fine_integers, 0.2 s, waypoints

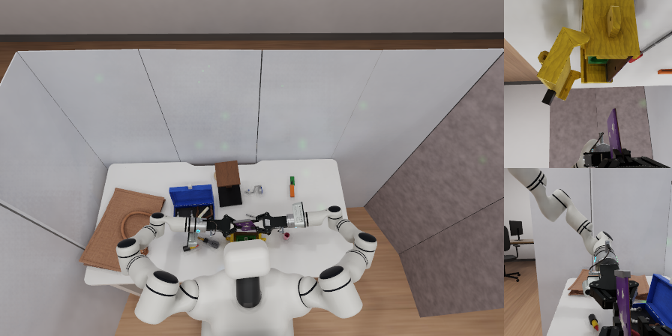R 291 -29 205, 0 98 -20, 100 0 0, 24. L 290 29 190, 0 -98 -19, 100 0 0, 4. Camera -106 12 1395, 49 -3 -87, -3 -100 2
29113,-2912,20540,-13590,-13590,-11068,2366,28975,2900,19021,13473,13534,-11144,446

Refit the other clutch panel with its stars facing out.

29024,-2366,20473,-13566,-13590,-11015,2442,28970,2896,19025,13474,13527,-11153,0
